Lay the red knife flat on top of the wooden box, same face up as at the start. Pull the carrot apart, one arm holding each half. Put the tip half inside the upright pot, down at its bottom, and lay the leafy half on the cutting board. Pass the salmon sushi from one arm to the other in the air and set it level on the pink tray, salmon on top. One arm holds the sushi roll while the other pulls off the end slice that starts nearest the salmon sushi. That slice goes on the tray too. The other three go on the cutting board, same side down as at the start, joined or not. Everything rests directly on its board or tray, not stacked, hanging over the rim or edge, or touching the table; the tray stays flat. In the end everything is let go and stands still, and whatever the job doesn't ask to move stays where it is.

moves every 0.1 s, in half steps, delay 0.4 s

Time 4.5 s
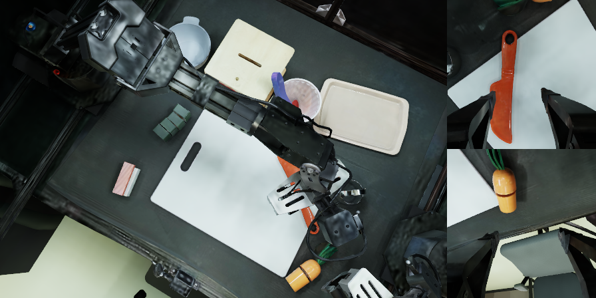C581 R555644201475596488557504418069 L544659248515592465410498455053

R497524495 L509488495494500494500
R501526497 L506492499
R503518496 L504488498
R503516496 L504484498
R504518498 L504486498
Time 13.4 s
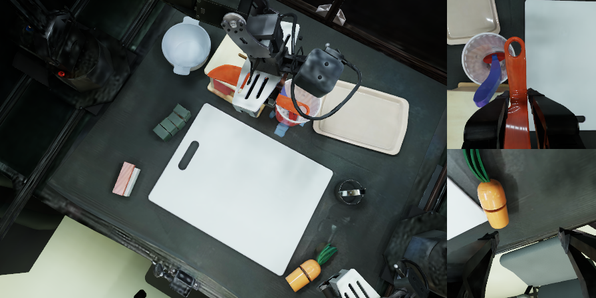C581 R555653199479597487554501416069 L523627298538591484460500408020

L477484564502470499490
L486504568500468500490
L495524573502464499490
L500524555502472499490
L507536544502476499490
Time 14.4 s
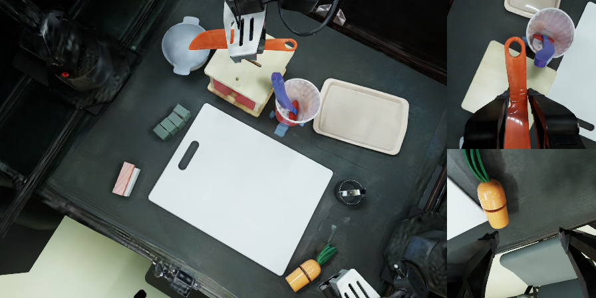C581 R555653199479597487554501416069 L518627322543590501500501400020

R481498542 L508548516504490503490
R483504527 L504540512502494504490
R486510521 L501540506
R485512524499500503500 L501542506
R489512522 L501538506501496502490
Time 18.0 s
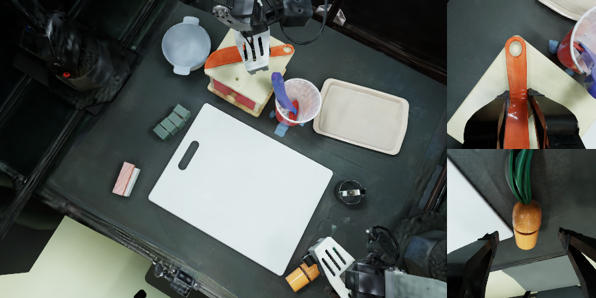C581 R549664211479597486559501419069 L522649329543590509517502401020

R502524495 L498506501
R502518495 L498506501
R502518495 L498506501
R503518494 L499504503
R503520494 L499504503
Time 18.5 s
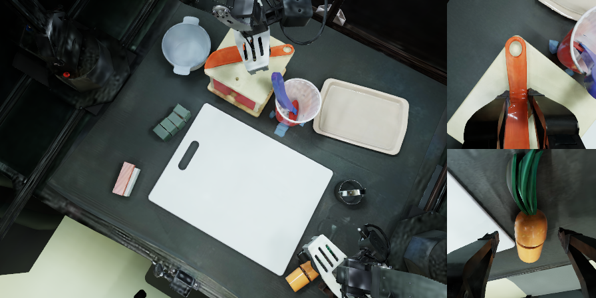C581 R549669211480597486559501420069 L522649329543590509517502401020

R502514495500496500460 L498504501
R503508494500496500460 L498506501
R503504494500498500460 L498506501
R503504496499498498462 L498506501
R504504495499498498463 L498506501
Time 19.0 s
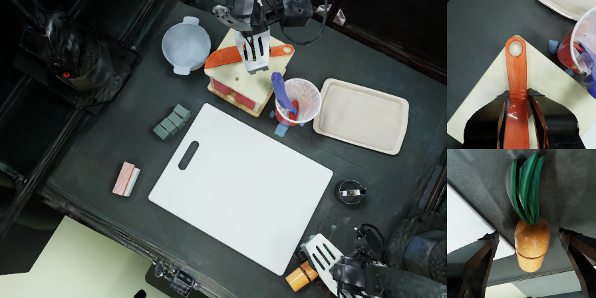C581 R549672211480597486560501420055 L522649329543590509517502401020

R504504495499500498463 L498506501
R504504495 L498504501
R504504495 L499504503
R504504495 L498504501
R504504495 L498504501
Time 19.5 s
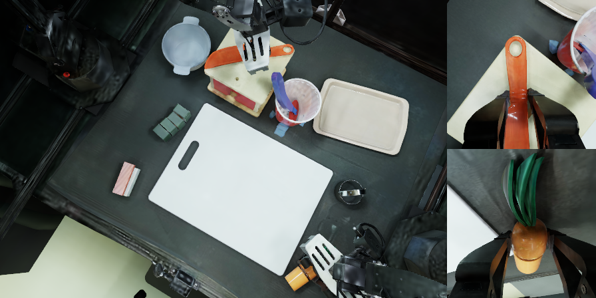C581 R549672211479597486561501420038 L522649329543590509517502401020

R503502496 L498506501
R503502496 L498506501
R503502496 L498504501
R503502496 L498504501
R503502496 L498506501
R503502496 L498504501
R503502496 L498504501
R503502496 L498504501
R503502496 L498504501
R503498496 L498504501500500500515
R503494496 L498504501500500500515
R503482496 L498504501501500502513
R503470496 L498504505
R496454497 L492492506
R488440499 L487480505
R484438504 L474456498501500502500
R482438509 L465432494500502500500
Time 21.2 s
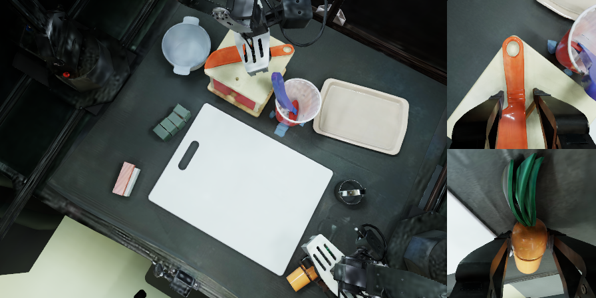C581 R550671210482597486560499420038 L522649328543590509516502401034

R480444522 L459430479498512501500
R477448533 L456440464496522502500
R472454546 L453464446497532506500
R470456554 L448482437498540510500
R468462564 L445496430498544513506
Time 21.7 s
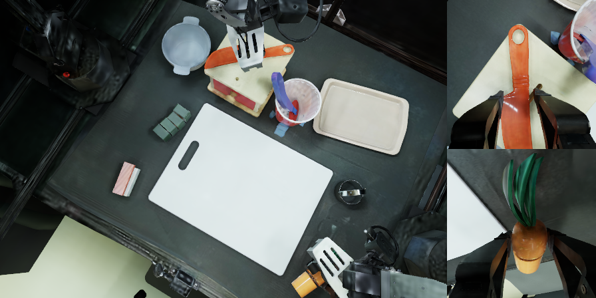C581 R550661211482597485561499421038 L516643328539592509515503401034

R467466570 L445498430498544513506
R464470573 L443500431500542513506
R465472575 L443500431500544513500
R463472576503500505490 L443500431502544512500
R462472574 L444502432502544512500
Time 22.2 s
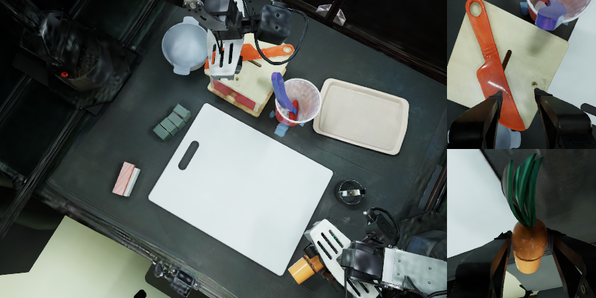C581 R546655222482597485561499421038 L505641317531595499486503401039

R460476569502498504490 L444502432505544513500
R457476568 L442502433505544513500
R453478566502496504490 L442504433507544512506
R450478563503492505490 L442506433507544512506
R447480558503490505490 L442508433509546513506
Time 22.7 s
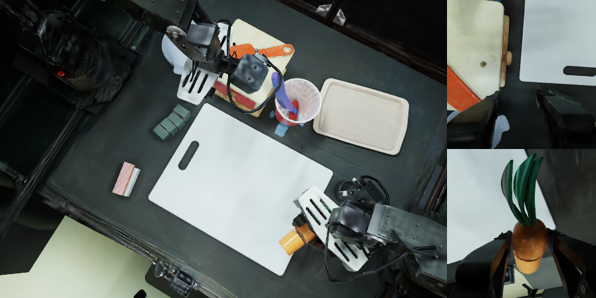C581 R540652236482597485561499421038 L493644304517598494455502411042

R443482555503490505490 L442510433511546512500
R441486552503490505490 L443508435510546510500
R438486549503488505490 L445506434510546510500
R434488546503484505490 L449504434511544508505
R432490543503484505490 L448504432513544507505
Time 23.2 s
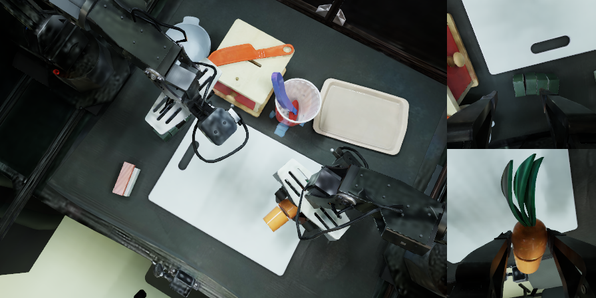C581 R531651247483597484566499425038 L480646291505600497429502430050

R430490539503482505490 L447502431512546505505
R426492535503480505490 L447502431512546505500
R424494531503480505490 L448502432512544505500
R422494528503478505490 L449504434514544504500
R428494522504480507490 L461504435513546502500
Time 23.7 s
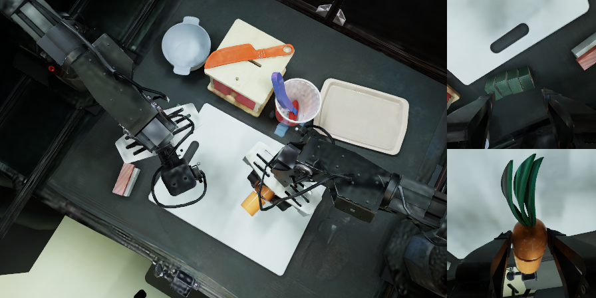C581 R519653255485597481575499433038 L469649279498600508410501457055

R434496517504480507490 L473502435510546502500
R442496515504484507490 L497498438509544500506
R448500514506486506490 L515498442509544500506
R460504510504488507490 L542494446504544500500
R466504509504490507490 L560492448502542499500
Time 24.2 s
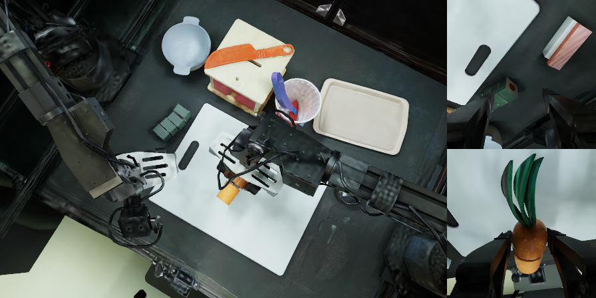C581 R505658260488597479583498445038 L460652267499598519401501490056

R475492509504494507490 L547490464499526498500
R481490508504496507490 L553488472499522498500
R483492507504498507490 L567488473497524499500
R483496507505498509490 L580486471496526497500
R484500504504498507490 L582490475496524497500
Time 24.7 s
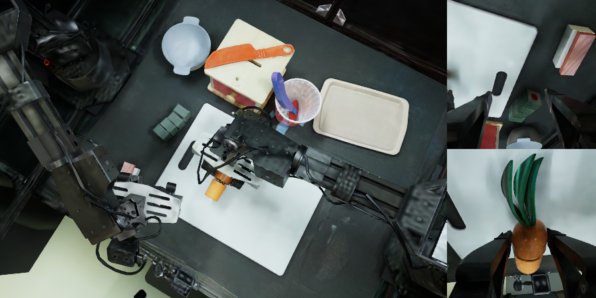C581 R500664262491597477587497451038 L467654257505597525402500521062

R488500504504498507490 L574492477496522497500
R491502500503498505490 L564492480495518498500
R492494502503498505490 L545490483495512498500
R492492502505498504490 L530498489495508498500
R494492501 L522504491496506497500
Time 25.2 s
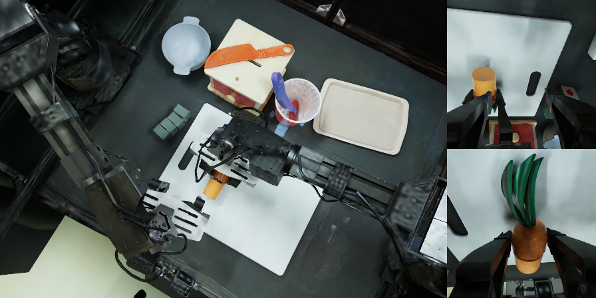C581 R498668262489597478587498451038 L482655253509597524408499539062

R491492500 L519506492496504497500
R493494499 L515504494495504498500
R493496499 L513502495495504498500
R493494499 L511496494
R493496499 L505498497
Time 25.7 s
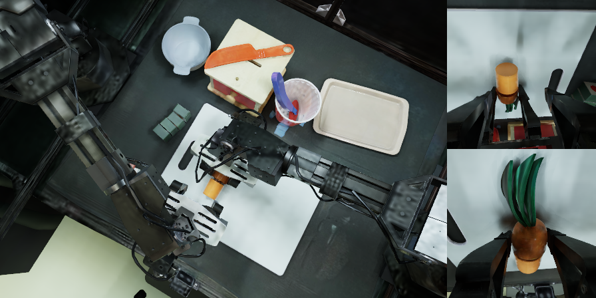C581 R498671262489597478587499451038 L489658252510597524411498545062

R493498499 L502502499
R493500499 L503504501
R493500499 L501502502
R493500499 L501496502
R493500499 L499492498
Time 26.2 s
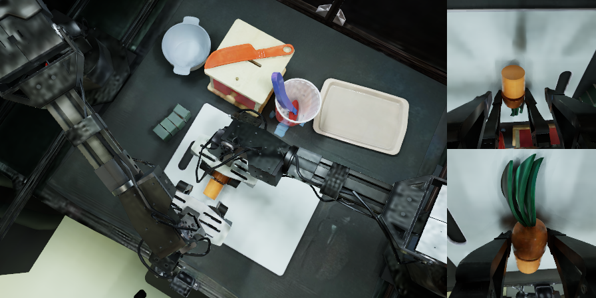C581 R498671262489597478587499451038 L491661251511597523411499546062

R493498499 L499490498
R493498499 L499490498
R493500499 L499490498
R493500499 L501488497
R495500498 L501488497
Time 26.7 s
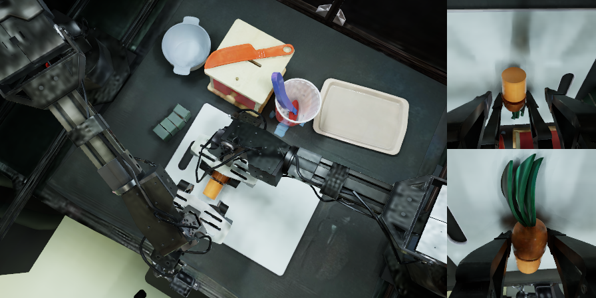C581 R498671262488597478587500451038 L491662252511597523411499547062

R493500499 L501488497
R493500499 L501488497
R495500498 L501488497
R493500499 L501488497
R493500499 L501488497
R493500499 L500488500
R493500499 L510504506
R493500499 L517516511
R495500498 L515514510
R493500499 L510518510499502498500
R495500498 L506520506
R493500499 L505522504
R495500498 L505516504
R495500498 L503514505
R495500498 L502508504
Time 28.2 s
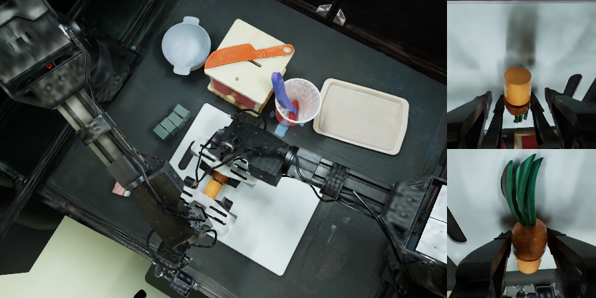C581 R498671262488597478587500451038 L494667254512597522412500547062

R493498499 L502508504
R493498499 L502510504
R495500498 L502510504
R493500499 L501506502
R495500498 L498500501498500501460
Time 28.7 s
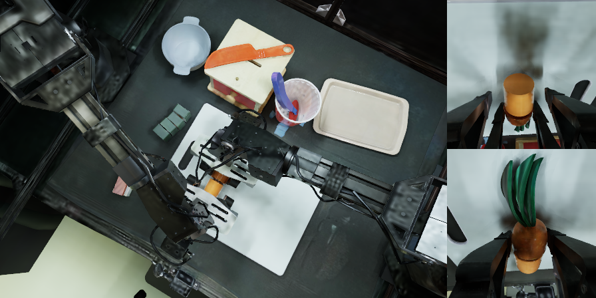C581 R498671262488597478587500451038 L494671255512597522412500547062

R495500498 L500496500497500499460
R495500498 L500496500497500499460
R493498499 L500494500497500499466
R493498499 L500494500497500499466
R495500498 L500494500499500498466
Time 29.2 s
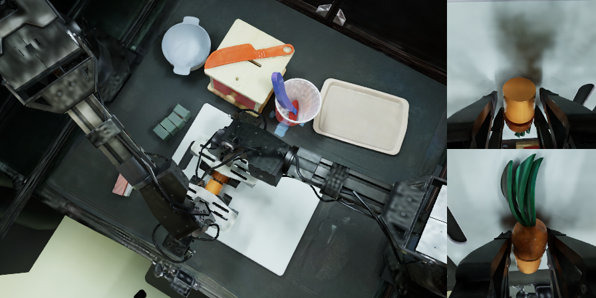C581 R498671262488597478587500451038 L495673255512597522412500547036

R495500498 L500494500
R495500498 L499494498
R493498499 L499494498
R493498499 L500494500
R495500498 L500494500
R495500498 L499494498
R495500498 L500494500
R493498499 L500494500
R493498499 L500494500
R495500498 L500494500
R495500498 L500494500
R495500498 L500494500
R493498499 L500496500
R493498499 L496494493
R495500498 L493494488
R495500498 L486492473
R495500498 L482490462
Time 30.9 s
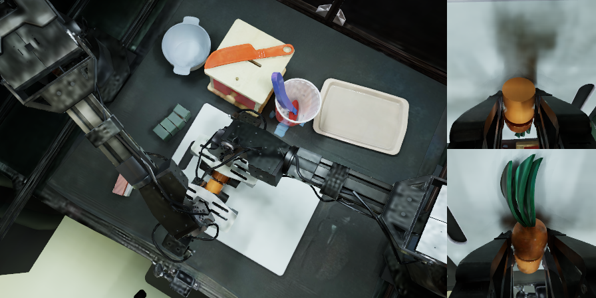C581 R498671262488597478587500451038 L495673255512597522412501548036

R495500498 L476482450
L471472436
R500500504 L464446433496506500490
R507500514 L463422434495506498490
R512504523 L468430444494506497490
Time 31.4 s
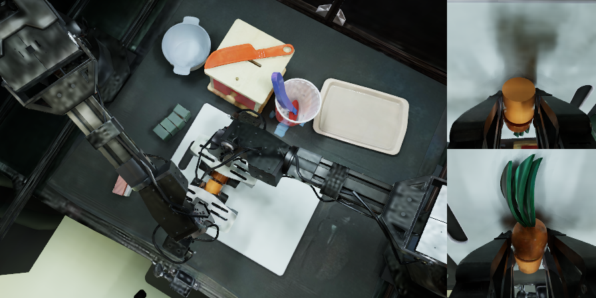C581 R497671261487597478587501451038 L494673255512596524411500545036

R514508522 L453432462493506495490
R511500521 L444440493494502497490
R511500521 L451448506
R511498521502502499522 L440460516
R509496522502502499522 L432468525
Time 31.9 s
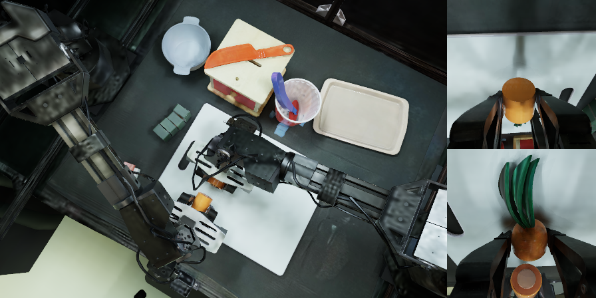C581 R496671259487597478588501453037 L487665246512597523412500548036

R509496522502502499519 L424472531
R502488517 L444478518
R502490517 L450480524496500502490
R501490515 L444480536496496502490
R502490517 L440476541496496500490
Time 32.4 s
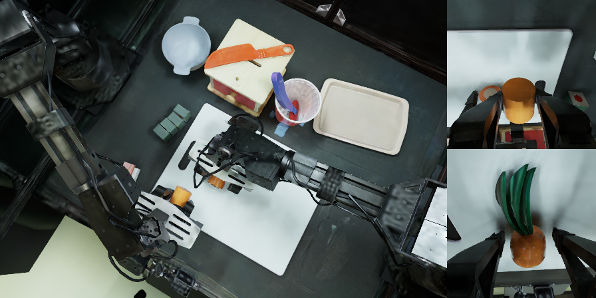C581 R497672260488597477588499453057 L475658252513597523412501547036

R503480519 L441476547494494501490
R505470522 L446478556493492504490
R503464523 L455482556493492504490
R503440528505502504500 L465484562493488504490
R503420530506502506500 L470484568493484504490
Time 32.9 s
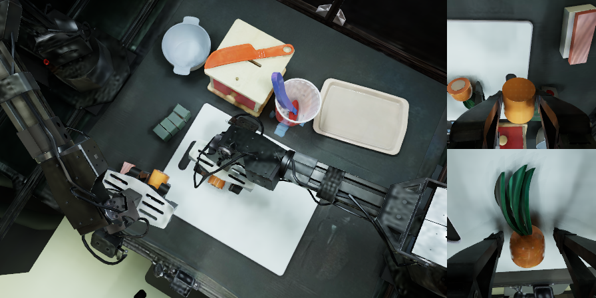C581 R497672260489597477588499453057 L464654261512597521410501544036

R497404533506502508500 L477484569490482503490
R496400527507498510500 L487488573490482503490
R501404520507494510500 L493492576489480506490
R503406514506492511500 L497492581489478506490
R507418505507486510500 L504494580489478506490
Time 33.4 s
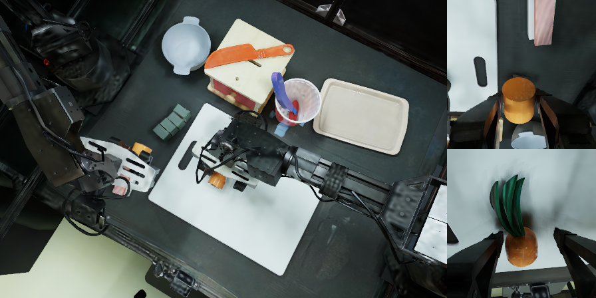C581 R500668262492597476588496453058 L456650275508598517406501535036

R513426500507480510500 L506498580488478504490
R518436491507476510500 L510500578488478504490
R524446481506474508500 L513502577488478504490
R526452473507470505500 L515504576489478506490
R525456466507468505500 L518506577488476504490
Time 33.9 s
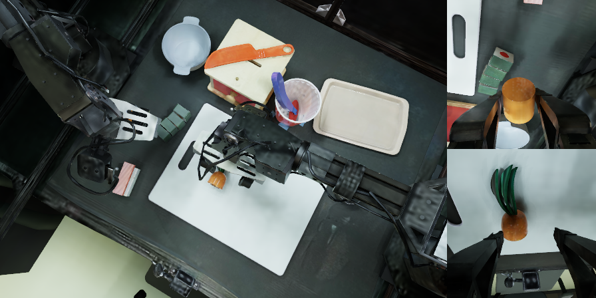C581 R502659262493597477592497460058 L456648293504600509402502519036

R527458465508468507500 L523508574488476504490
R527460465506468508500 L527512572488476504490
R526460468506468508500 L529512573488478504490
R524462469506470506506 L533514571488478502490
R524462469506470508506 L537516569488478502490
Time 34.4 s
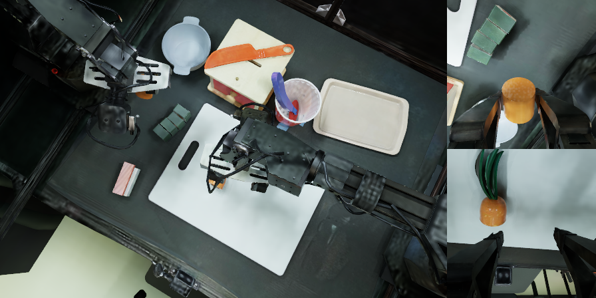C581 R509655256498597477598497481058 L459648311502600500400502502036

R526462468506468508500 L538520568488476502490
R517466480506478508500 L527516542490484503490
R516468478506476508500 L531516542491484500490
R522468473506472508500 L540520546488486499490
R523468470506470506500 L542520554488482499490
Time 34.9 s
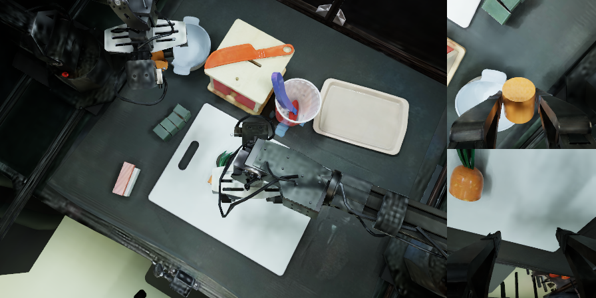C581 R516653249503598478600498504064 L466651327502600492401501485036

R528466463506464508500 L540534549490482498490
R536466456506458508500 L536550542491486500490
R540466452506456508500 L527568526493492499490
R542468451506454508500 L516580514496494500490
R524472469506470508500 L507558501
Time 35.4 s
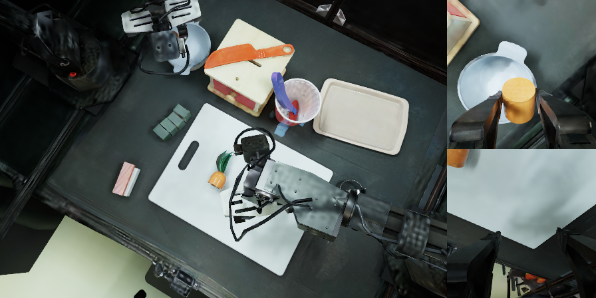C581 R522652242507598480597498524064 L471656338504599486404500472036

R525474471506470508505 L500552496
R530474466505464509505 L500556496
R527474465505466509500 L500550496
R521476471504474507500 L500536496
R510480488504486507500 L497522495
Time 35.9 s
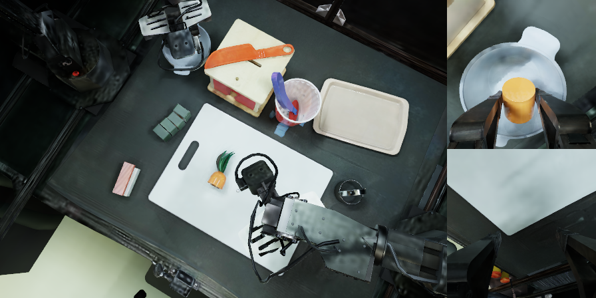C581 R530649233510598485586499551066 L475668342506599484405501468036

R503482496504492507500 L497514495
R498484501503496505500 L497514495497502504514
R496484500501498506500 L497514495497502504514
R495482498501498506500 L497514495497502504512
R496482500501498506500 L497510495
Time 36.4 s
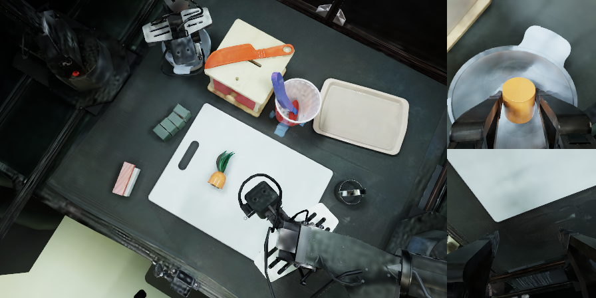C581 R535648228511599488576499564068 L475673342507599484405502468036

R496482500501498506500 L497508495
R496482500501498506500 L497508495
R496482500501498506500 L497508495
R496484500 L497494495
R496484500 L497480495
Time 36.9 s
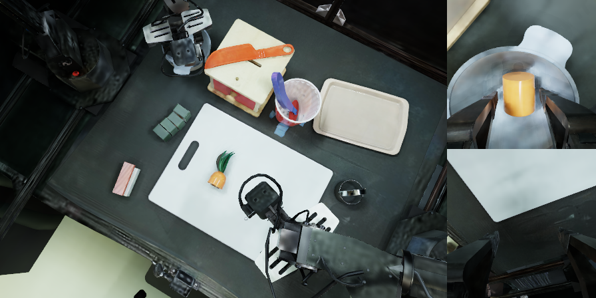C581 R535648228511599488576499565068 L475674342507599484405501469048

R496484500 L500450496
R496484500 L506428499
R496484500 L506438499
R496488500 L503438489
R496492500 L499430480
R496494500 L502446483
R498496501 L496458462501506502500
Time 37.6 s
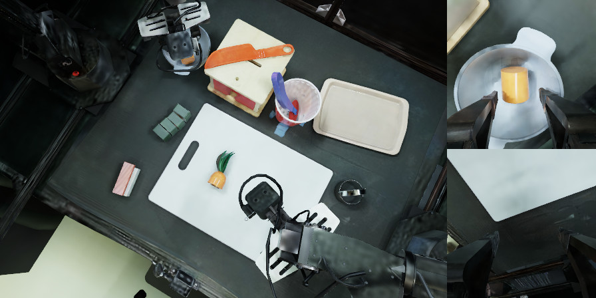C581 R535647228510599488576500565068 L474664341505599484405500469048

R498496501 L488464443501506502500
R496496500 L487464437501508502500
R496496500 L482474432503510501500
R496496502 L478482428504510503500
R498496501 L471486420504512503500
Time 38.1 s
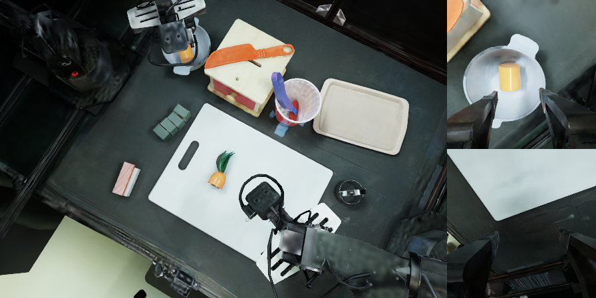C581 R535646228509599488576501565068 L472654336505599485405500468048

R496496500 L474494439502510504500
R497498499 L474498439505512504505
R498496501 L472500434506512506505
R496496500 L469500419507518505500
R496496500 L476500438507514505500
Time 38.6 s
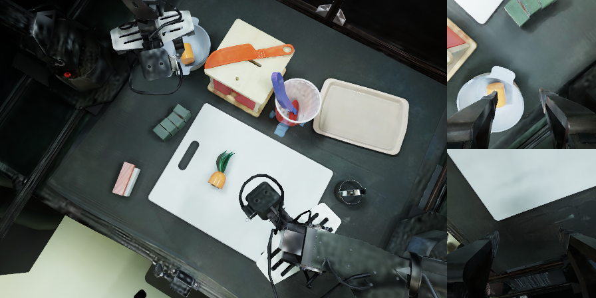C581 R535646228509599488576501565068 L467649322505599488403502474048

R496496500 L474504439507516505500
R498496501 L474506434509516504500
R496496500 L471506420512522505500
R496496500 L480504436511518503500
L481504435510518502507
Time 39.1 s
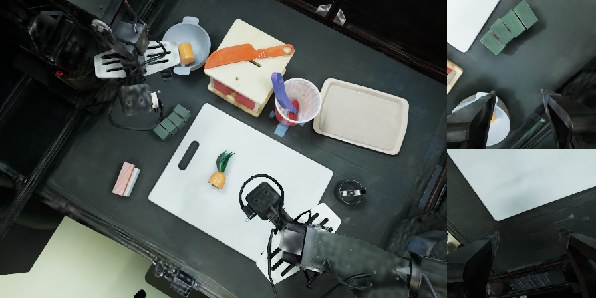C581 R535646228509599488576501565068 L461648310503600493402501481052

R498496501 L479506430512520501507
R497496499 L473506415513524502500
L480506432511520503500
L481506433512518501500
R498496501 L478508428513518500500
